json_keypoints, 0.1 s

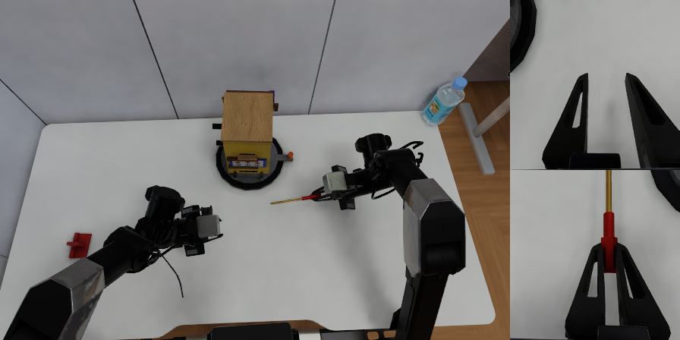R 372 -178 68, 2 76 -65, 98 10 15, 13. L 298 73 76, 23 -69 -69, -97 -10 -23, 32. Camera 72 -12 879, 42 -1 -91, -5 -100 -1
{"right": {"points": [369.3, -268.8, 146.3, 355.4, -179.7, 65.5, 387.6, -176.4, 70.3]}, "left": {"points": [270.0, 155.9, 158.2, 273.1, 70.7, 69.9, 323.2, 76.1, 81.6]}}

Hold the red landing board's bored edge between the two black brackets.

{"right": {"points": [392.3, -275.5, 144.5, 386.9, -184.0, 66.3, 406.8, -183.5, 68.1]}, "left": {"points": [272.5, 184.6, 166.7, 274.3, 107.8, 70.9, 325.0, 112.5, 82.2]}}
